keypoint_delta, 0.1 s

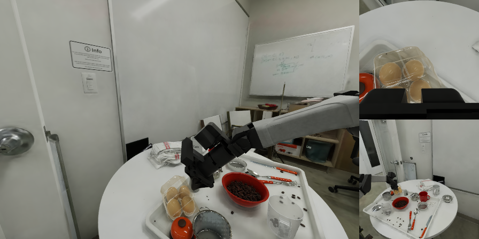R 57 343 399, -63 75 22, 5 -24 97, 0. Camera 426, 0 24 97, 100 -1 0

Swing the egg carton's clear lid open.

R491495497490491502490490502
